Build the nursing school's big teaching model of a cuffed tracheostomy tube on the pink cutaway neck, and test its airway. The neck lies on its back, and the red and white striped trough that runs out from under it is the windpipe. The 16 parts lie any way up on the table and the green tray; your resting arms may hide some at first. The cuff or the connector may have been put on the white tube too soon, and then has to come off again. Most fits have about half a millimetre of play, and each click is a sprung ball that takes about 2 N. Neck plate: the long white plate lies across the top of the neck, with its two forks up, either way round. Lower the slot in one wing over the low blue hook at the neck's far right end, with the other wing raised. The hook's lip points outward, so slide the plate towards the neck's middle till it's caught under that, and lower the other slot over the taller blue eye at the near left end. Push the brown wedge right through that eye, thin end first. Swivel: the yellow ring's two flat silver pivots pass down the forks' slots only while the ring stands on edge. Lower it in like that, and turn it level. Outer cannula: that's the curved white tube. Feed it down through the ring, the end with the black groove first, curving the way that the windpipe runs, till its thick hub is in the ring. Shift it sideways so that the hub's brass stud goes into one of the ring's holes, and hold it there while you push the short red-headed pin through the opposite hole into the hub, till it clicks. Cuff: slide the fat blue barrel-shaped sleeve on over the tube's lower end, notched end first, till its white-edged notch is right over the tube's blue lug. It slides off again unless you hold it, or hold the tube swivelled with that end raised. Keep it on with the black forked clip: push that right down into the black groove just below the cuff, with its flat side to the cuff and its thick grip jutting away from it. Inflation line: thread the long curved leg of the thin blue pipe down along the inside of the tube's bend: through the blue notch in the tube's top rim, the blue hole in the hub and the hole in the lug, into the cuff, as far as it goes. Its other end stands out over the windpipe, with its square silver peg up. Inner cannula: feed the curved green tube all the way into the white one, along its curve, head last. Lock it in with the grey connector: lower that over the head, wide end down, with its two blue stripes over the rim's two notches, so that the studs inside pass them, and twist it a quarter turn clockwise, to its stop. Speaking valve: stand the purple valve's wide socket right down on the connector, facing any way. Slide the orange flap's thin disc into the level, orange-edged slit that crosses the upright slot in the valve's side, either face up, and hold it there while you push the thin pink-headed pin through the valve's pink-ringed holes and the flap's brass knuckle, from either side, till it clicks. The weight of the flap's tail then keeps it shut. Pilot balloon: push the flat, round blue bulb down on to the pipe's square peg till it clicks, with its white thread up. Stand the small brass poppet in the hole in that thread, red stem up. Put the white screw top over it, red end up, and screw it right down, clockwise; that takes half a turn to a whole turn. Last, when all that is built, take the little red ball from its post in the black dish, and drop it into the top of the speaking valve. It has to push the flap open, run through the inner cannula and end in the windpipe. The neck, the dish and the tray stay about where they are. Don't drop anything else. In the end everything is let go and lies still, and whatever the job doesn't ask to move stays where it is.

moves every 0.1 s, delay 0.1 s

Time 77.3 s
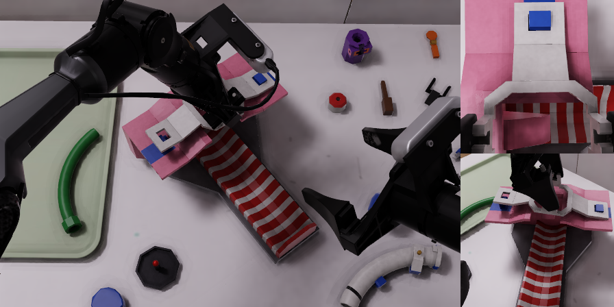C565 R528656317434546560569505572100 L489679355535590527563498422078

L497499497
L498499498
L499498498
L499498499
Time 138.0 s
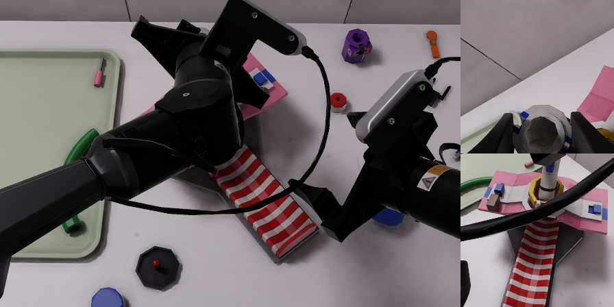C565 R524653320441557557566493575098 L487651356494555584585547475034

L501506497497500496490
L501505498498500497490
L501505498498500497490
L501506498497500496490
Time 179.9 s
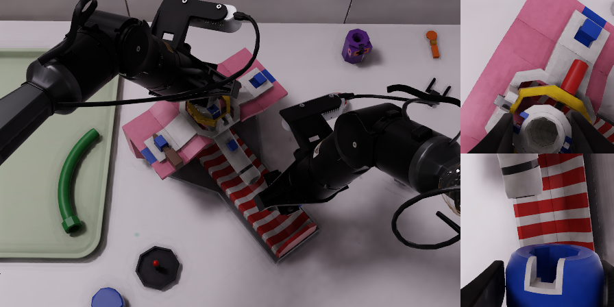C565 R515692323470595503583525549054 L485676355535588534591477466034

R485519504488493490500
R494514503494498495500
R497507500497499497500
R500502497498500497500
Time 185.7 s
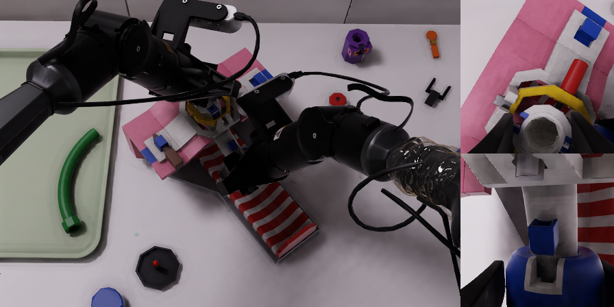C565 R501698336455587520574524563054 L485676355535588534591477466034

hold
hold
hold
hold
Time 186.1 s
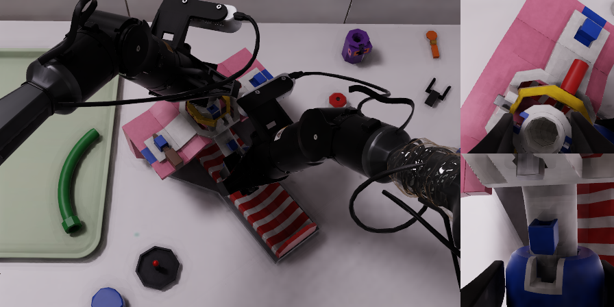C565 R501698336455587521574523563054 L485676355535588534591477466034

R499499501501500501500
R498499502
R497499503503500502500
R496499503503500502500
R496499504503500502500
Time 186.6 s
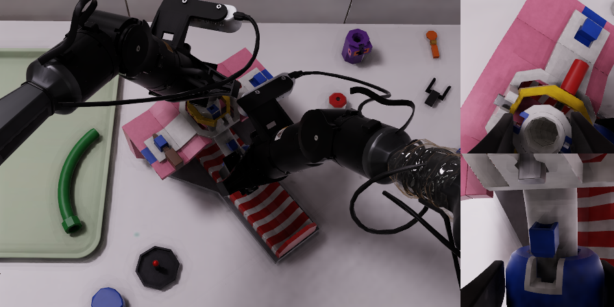C565 R500698336454586523574523563054 L485676355535588534591477466034

R497499503503500502500
R497499503503500502500
R497499503502500502500
R497499504502500502500
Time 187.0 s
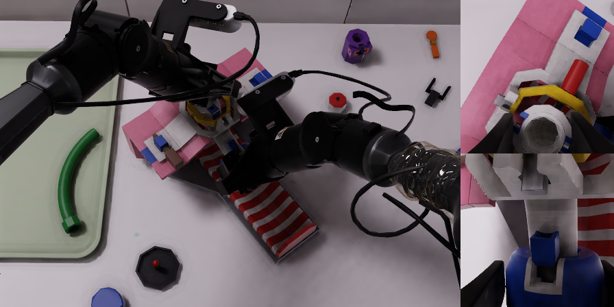C565 R500698337452584526573522564054 L485676355535588534591477466034

R497498504503500503500
R498499504503500503500
R498499504503500503500
R497499504502500503500
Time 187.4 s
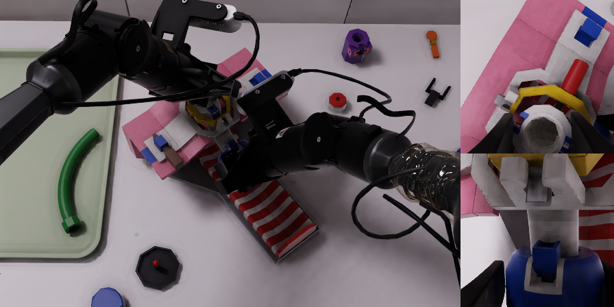C565 R499698338449581529572522565054 L485676355535588534591477466034

R497499503502500502500
R498499502
hold
hold
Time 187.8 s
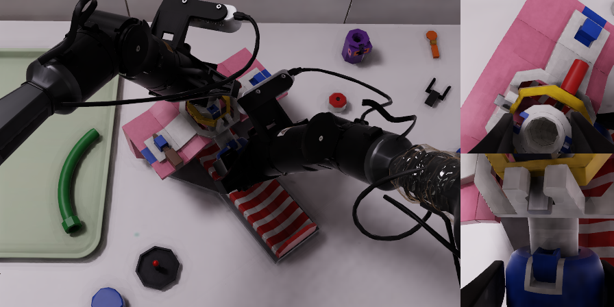C565 R498698339448580530572522566054 L485676355535588534591477466034

hold
hold
hold
R500500501500500500514
R500500501501500500511
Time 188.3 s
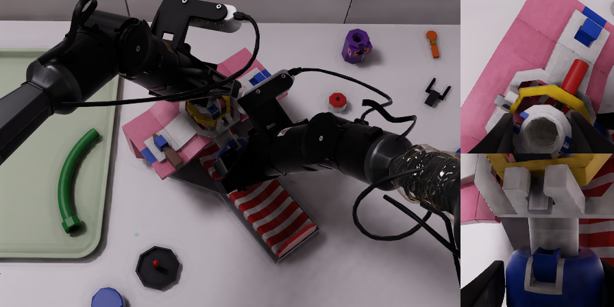C565 R498698339448580530572522566057 L485676355535588534591477466034

R503496499500500500505
R506493496
R509488493
R512486490
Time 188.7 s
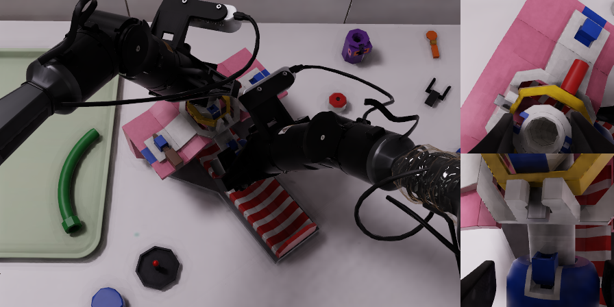C565 R499696340447579532572521566065 L485676355535588534591477466034

R509492490
R506498491497498499500
R504503492497499499500
R503503492497499499500
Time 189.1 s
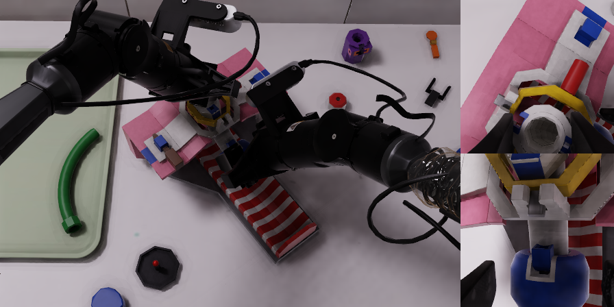C565 R501692339447578533572521566065 L485676355535588534591477466034

R502503493498498499500
R502502493
R502502494
R501502496
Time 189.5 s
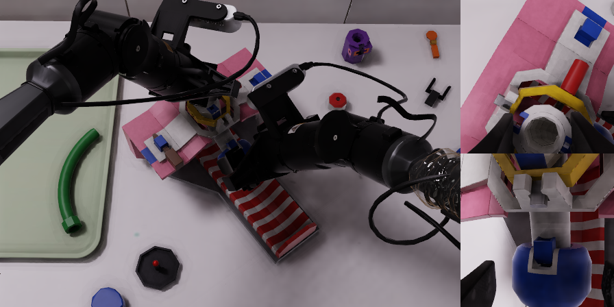C565 R501692338447579531572522566065 L485676355535588534591477466034

hold
hold
hold
R510489507497503501500
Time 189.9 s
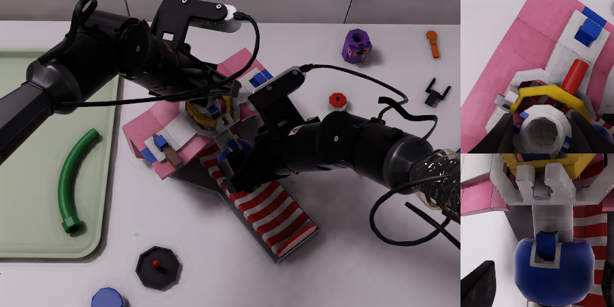C565 R501693337447579531572522566065 L485676355535588534591477466034

R519477514494506503500
R537476525490512500500
R549480532488516496500
R559500536487520491480
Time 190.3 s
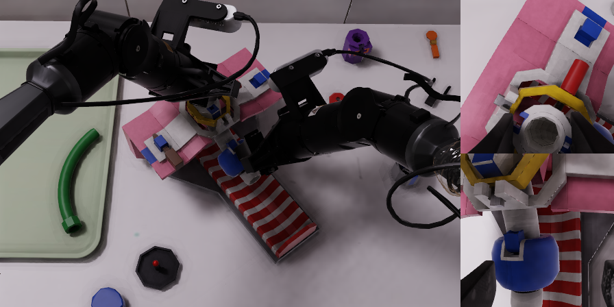C565 R509688342449582528576527559065 L485676355535588534591477466034

R563516536486522487480
R565527535485527487474
R566529534484532487483
R569524534485538489489
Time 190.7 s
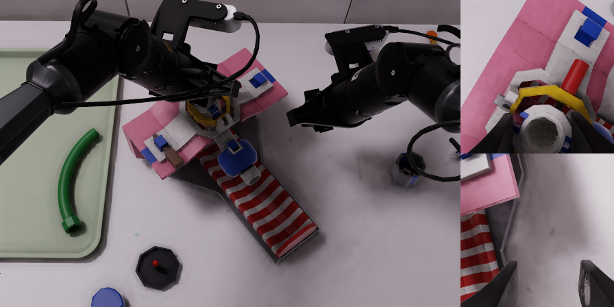C565 R530691353468591525592523533033 L485676355535588534591477466034

R571519533486541489500
R572519531489541489500
R572521530491541489500
R567522526494538490500
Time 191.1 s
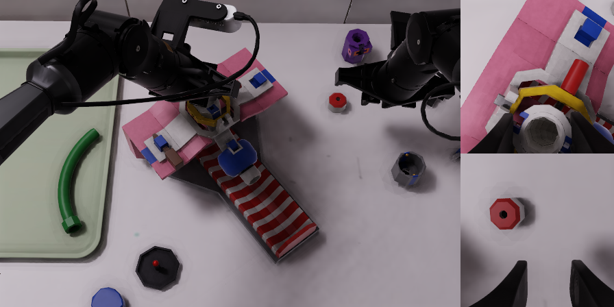C565 R552697363491598520599511488026 L485676355535588534591477466034

R562522524496535491500
R550518519498528493500
R540514515499523495500
R522508509500514497500
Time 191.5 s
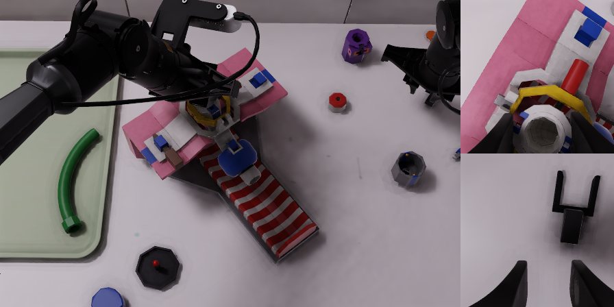C565 R571704371508599515588500453026 L485676355535588534591477466034

R509504506500508499500
R501501504501503499500
R500501503
R500501503
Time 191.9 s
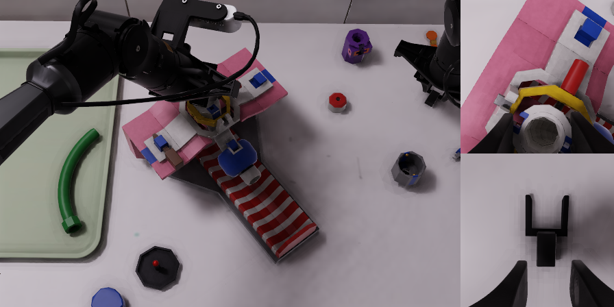C565 R575705372511598514584498446026 L485676355535588534591477466034

R499501503
R498501502
R498501502
R498500502
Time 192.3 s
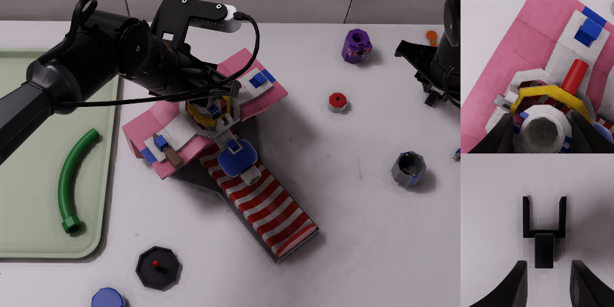C565 R575706372512598513583498445026 L485676355535588534591477466034

R498499502
hold
hold
hold
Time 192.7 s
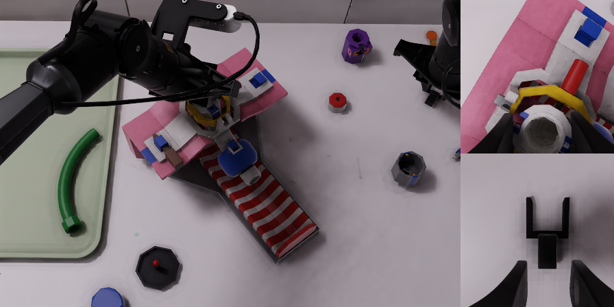C565 R574706372512598514583498445026 L485676355535588534591477466034

hold
R499507500498500501500
R499512500497500502500
R499515500497500502500
R499511499
R500508500
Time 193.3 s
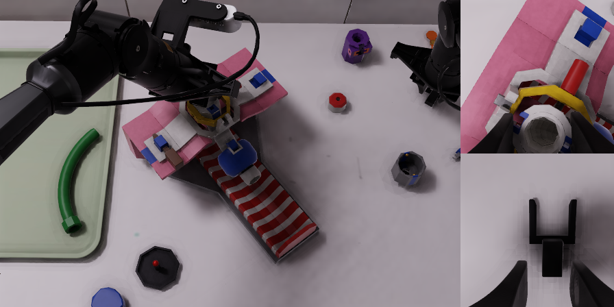C565 R574709373511599512583497445026 L485676355535588534591477466034

R500507501
R501508502
R501508502
R501507503
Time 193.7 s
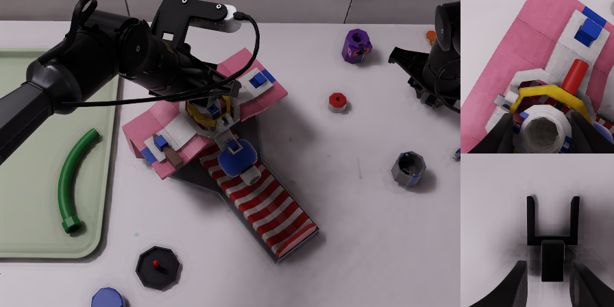C565 R574712372511599510583496445026 L485676355535588534591477466034

R502506503
R502504503
R502502503
R502501502
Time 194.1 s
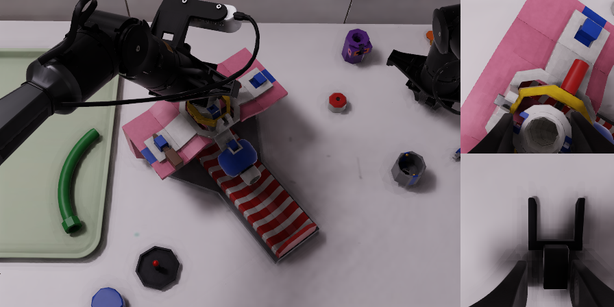C565 R574713373511599510583496445026 L485676355535588534591477466034

R502501502
R502500502
R502500502
hold
hold
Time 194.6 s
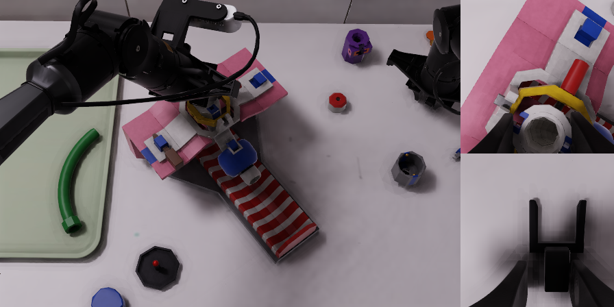C565 R574714373511599511583497445026 L485676355535588534591477466034

hold
hold
hold
R499500500500500500480
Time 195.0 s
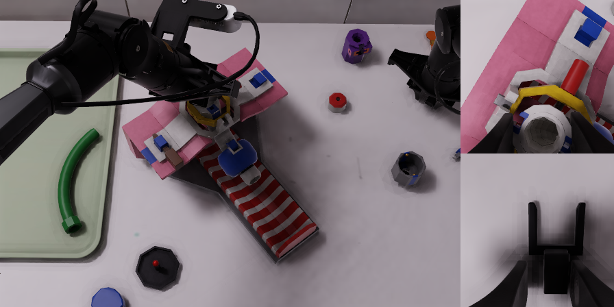C565 R574714373510599511583498445026 L485676355535588534591477466034

R499500500500500500480
R500500500500500500493
R500500500500500500494
R500500500500500500494
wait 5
R496487499500502500490
R493473499500503501490
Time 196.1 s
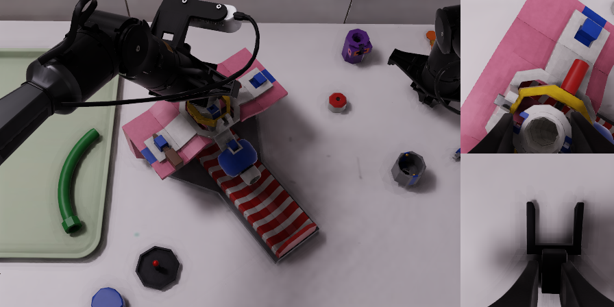C565 R574714373510599511583498445013 L485676355535588534591477466034

R474472494500517500490
R454477490500530500490
R446489486501535499490
R450498484501534498490
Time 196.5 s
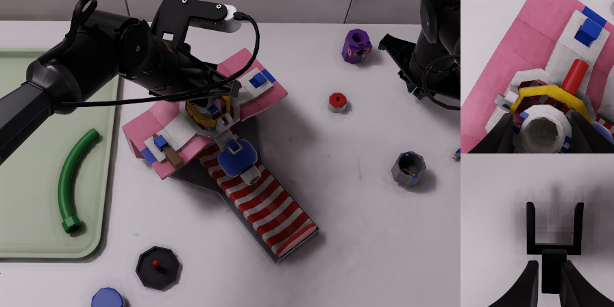C565 R565707373511599511571499430013 L485676355535588534591477466034

R473509489501523498490
R491518493499512498490
R501517494498504498490
R504512495498502498490
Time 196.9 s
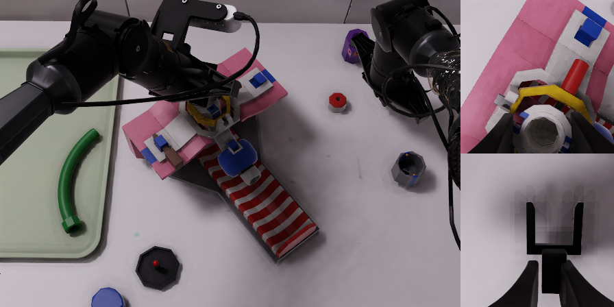C565 R553709371514599509553500415013 L485676355535588534591477466034

R504505496
R504503497
R504503497
R504503497
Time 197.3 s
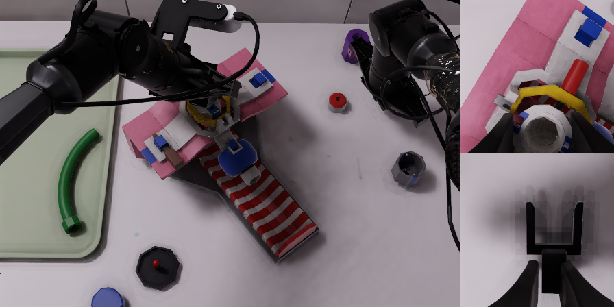C565 R553711371515599509552500415013 L485676355535588534591477466034

R503502497
R502502498
R501501498
hold
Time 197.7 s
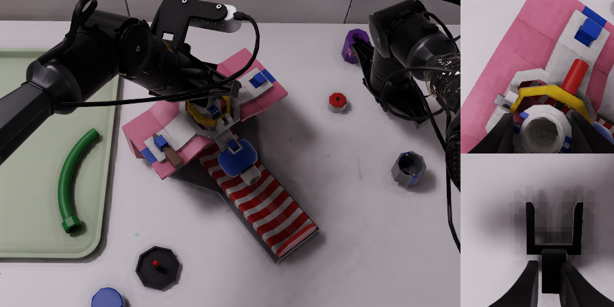C565 R554711370516598508551499414013 L485676355535588534591477466034

hold
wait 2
R499502500
R499504500501500499490
R499505500
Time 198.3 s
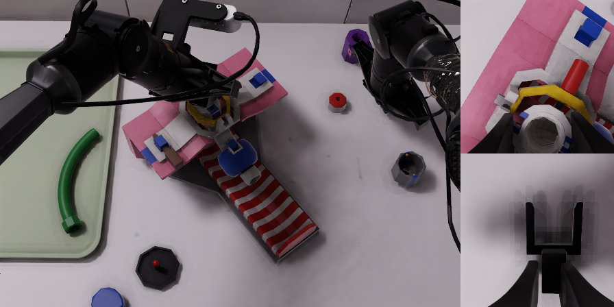C565 R554712370516598508551498414013 L485676355535588534591477466034

R500506501
R499505501
R499504501
R499503500
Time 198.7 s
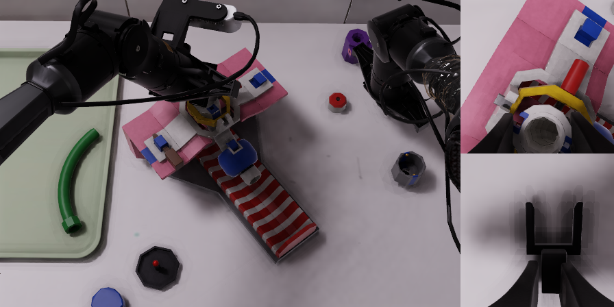C565 R555713370517598508551498414013 L485676355535588534591477466034

R499503500
R499502500
hold
hold
